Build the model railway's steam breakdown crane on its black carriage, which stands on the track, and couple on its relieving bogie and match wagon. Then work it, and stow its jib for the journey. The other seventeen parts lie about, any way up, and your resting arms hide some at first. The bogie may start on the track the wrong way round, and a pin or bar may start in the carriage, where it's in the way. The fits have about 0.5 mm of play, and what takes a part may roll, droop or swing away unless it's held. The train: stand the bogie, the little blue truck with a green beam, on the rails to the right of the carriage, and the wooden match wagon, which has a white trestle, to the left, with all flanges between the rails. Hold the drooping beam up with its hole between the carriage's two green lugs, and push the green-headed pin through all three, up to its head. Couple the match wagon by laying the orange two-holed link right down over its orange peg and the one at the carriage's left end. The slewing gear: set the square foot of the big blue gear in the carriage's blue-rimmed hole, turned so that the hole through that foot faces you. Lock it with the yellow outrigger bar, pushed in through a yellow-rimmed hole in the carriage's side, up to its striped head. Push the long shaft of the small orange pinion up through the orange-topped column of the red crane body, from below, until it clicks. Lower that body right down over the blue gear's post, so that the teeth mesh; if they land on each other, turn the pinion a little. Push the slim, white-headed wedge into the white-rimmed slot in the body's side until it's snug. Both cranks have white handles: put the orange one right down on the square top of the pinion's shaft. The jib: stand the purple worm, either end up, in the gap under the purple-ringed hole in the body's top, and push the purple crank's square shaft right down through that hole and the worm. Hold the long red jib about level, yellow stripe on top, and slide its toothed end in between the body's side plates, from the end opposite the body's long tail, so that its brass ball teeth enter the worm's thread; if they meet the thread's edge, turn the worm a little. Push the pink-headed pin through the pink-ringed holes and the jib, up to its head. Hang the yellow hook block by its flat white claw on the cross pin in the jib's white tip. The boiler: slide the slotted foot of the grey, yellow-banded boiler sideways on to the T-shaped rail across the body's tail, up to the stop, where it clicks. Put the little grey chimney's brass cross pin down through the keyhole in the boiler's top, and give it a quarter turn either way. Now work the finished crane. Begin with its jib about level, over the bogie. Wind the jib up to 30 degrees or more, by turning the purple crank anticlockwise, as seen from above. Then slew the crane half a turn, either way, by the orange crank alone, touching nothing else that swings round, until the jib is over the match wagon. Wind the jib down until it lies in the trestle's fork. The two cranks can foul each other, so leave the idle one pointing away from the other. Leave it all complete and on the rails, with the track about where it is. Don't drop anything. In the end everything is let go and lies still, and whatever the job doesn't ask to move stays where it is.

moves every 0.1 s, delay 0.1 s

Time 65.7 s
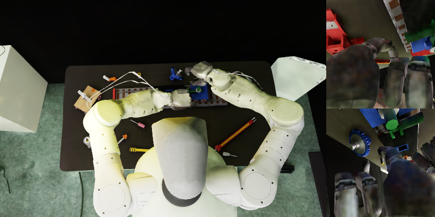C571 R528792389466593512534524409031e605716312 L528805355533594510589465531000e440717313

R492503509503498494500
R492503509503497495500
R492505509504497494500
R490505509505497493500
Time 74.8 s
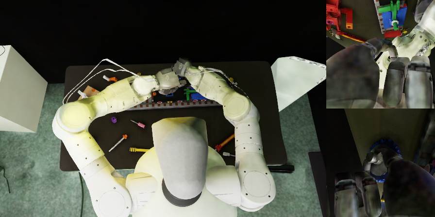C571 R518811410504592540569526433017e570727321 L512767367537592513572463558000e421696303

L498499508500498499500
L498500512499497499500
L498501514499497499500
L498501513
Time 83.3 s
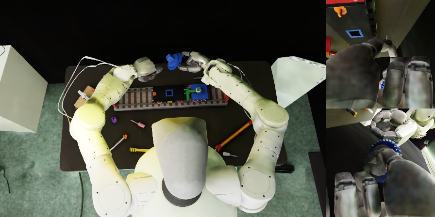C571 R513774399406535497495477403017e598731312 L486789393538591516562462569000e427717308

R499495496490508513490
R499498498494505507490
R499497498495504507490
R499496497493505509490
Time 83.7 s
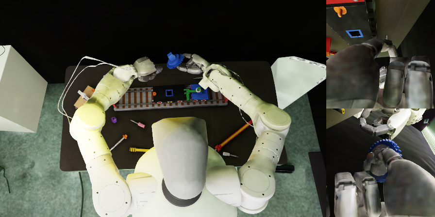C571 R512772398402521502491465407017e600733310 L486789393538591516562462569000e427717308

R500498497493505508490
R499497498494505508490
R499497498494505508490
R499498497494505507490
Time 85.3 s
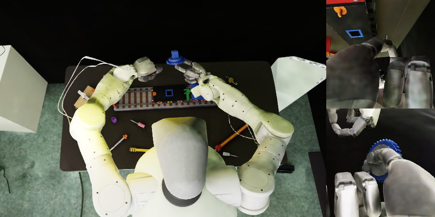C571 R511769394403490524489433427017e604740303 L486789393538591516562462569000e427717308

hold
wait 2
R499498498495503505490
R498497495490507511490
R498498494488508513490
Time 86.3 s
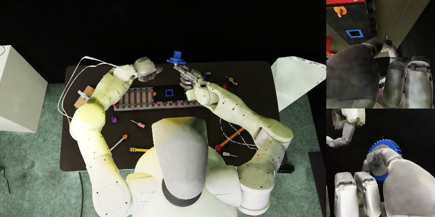C571 R510766390414475545498414448017e604746299 L486789393538591516562462569000e427717308

R497499495487507512490
R497498495488507512490
R497498494488508512490
R497499494487507512490
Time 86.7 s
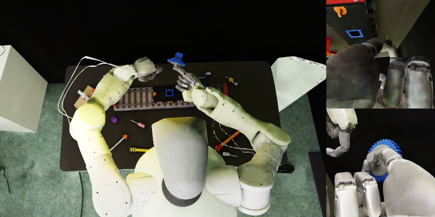C571 R509765388425471560509406466017e603751296 L486789393538591516562462569000e427717308

R497500494487507512490
R497500495487507512490
R497500494487506513490
R497499494487506512490
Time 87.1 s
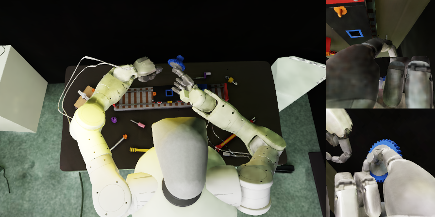C571 R508765386437472572524404484017e600757292 L486789393538591516562462569000e427717308

R497500495487507512490
R497500495487506512490
R496501494486506512490e490509495
R497501495486506513490e490508496
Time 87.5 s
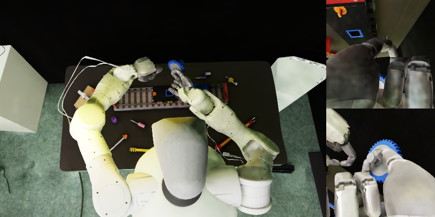C571 R507765384449479583539408501017e595762289 L486789393538591516562462569000e427717308

R497501495487505512490
R497502495487505512490
R497502495486505513490
R497503494486505513490e491506497
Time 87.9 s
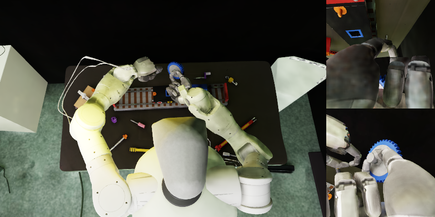C571 R506766382459490590555418516017e589767286 L486789393538591516562462569000e427717308

R496503495487504513490e494503499
R499502497487504512490
R497503495486504513490
R497504495487503513490e492504497
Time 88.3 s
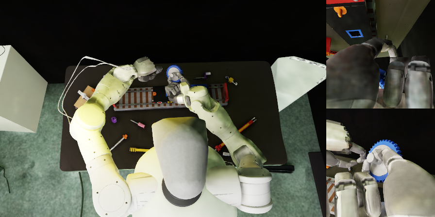C571 R505767380465502594570435528017e584770284 L486789393538591516562462569000e427717308

R497504495487503513490e496502499
R499504496486504513490
R498505496486503514490
R497506496487502514490e505498501
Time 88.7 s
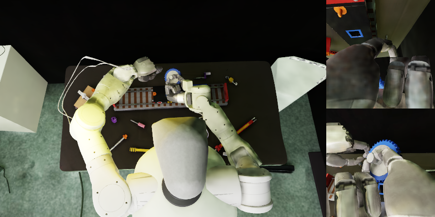C571 R504769378468516593582456536017e582771282 L486789393538591516562462569000e427717308

R498506496487502514490e513494505
R501507498488502513490
R499507498488502514490
R498509497488501514490e511496501
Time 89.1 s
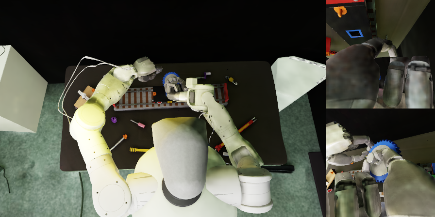C571 R503772376466527590590482540017e584770282 L486789393538591516562462569000e427717308

R498511496489501513490e517493504
R501508498493501508490
R500507499497500503490
R500508499e513492505
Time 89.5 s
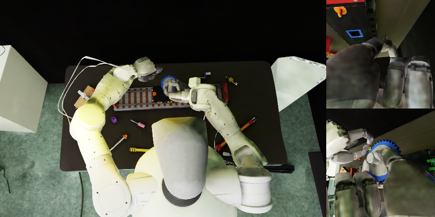C571 R503776375463533587591497541017e588769283 L486789393538591516562462569000e427717308

R499509499e517490507
R501508500500501500490
R500507500
R500507499499500501490e512491506
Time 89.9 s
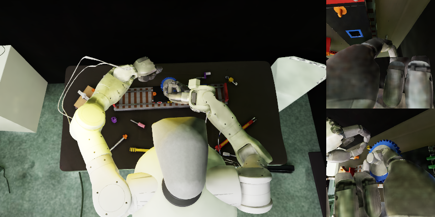C571 R503779375463533587592497540017e592766285 L486789393538591516562462569000e427717308

R500506499e515488509
R502505501
R500504500
R500504500
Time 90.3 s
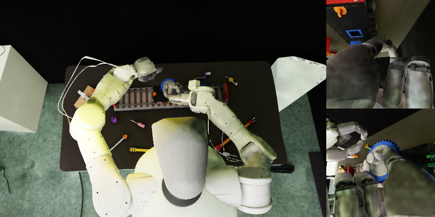C571 R503781375462534586591498541017e595764286 L486789393538591516562462569000e427717308

R500504500e507493505
R499503499e508492506
R501503501
R500504500
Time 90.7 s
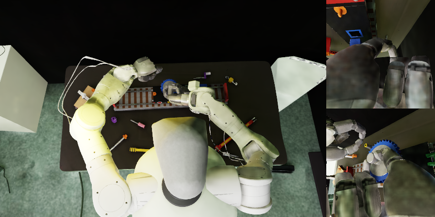C571 R502783374462534586591499541017e596763287 L486789393538591516562462569000e427717308

R500503500
R500503499499500501490
R500503499
R499504500e504496503
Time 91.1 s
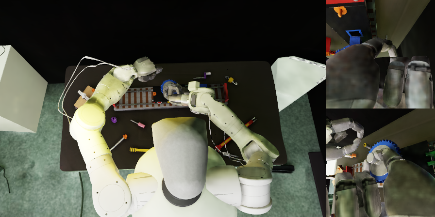C571 R503784374462534586591499540017e596762287 L486789393538591516562462569000e427717308

R499504500e504496503
R501503500
hold
hold
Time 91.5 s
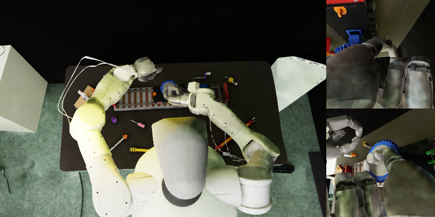C571 R502786374462534586591500541017e597762288 L486789393538591516562462569000e427717308

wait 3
R500501500
R500503500
R500504499
R500502499
R500502500
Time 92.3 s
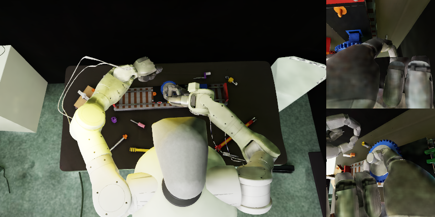C571 R502787374462534586591500541017e597762288 L486789393538591516562462569000e427717308

R500503500
R500503500
R499503500
R499503500
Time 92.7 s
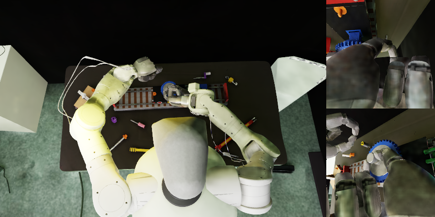C571 R503788374462534586591500540017e597762287 L486789393538591516562462569000e427717308

R500503499
R500504499
R500505500
R500504500
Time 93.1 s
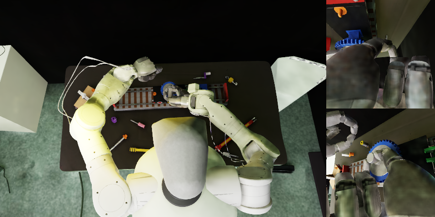C571 R502789374462534586591500541017e597762287 L486789393538591516562462569000e427717308

R500504500
R500504500
R500503500
R500503500
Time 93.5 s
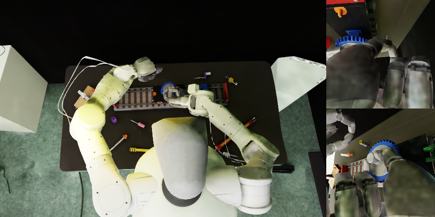C571 R503791374462534586591500541017e596763287 L486789393538591516562462569000e427717308

R500503500
R500503500
R500503500e502497503
R500503500e502497503
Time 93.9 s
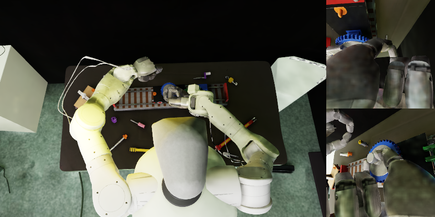C571 R502792374462534586591500541017e596763287 L486789393538591516562462569000e427717308

R500503500
R500504500
R500503500
R500502500
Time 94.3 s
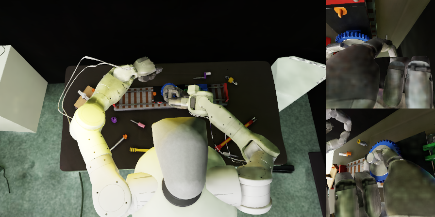C571 R503793374462534586591500541017e597762288 L486789393538591516562462569000e427717308

R499503500
R499504500
R500503500
hold
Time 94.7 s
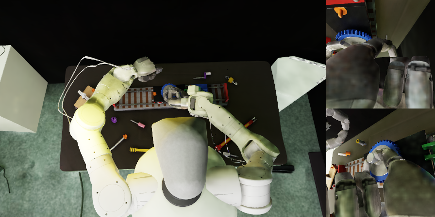C571 R503794374462534586591500541017e596762288 L486789393538591516562462569000e427717308

R500502500
R500503500
R499503500
R499503500
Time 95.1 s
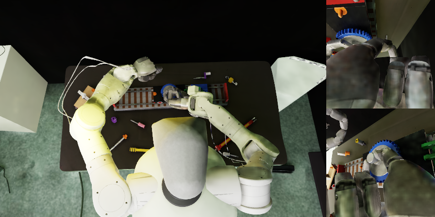C571 R503796374462534586591500541017e596763287 L486789393538591516562462569000e427717308

R500502500
hold
hold
hold
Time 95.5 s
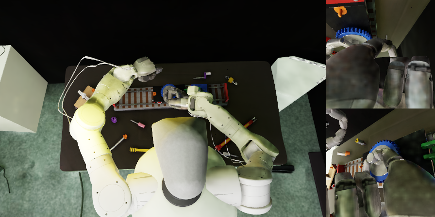C571 R502796374462534586591500541017e596763287 L486789393538591516562462569000e427717308

R500501500500500500514
hold
R500501500500500500496
R500500500500500500489
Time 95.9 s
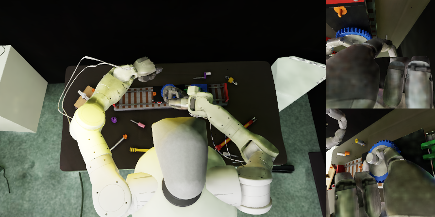C571 R503796374462534586591500540021e596763287 L486789393538591516562462569000e427717308

R500500500500500500495
hold
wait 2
R500499500500500500510
R500499500500500500510
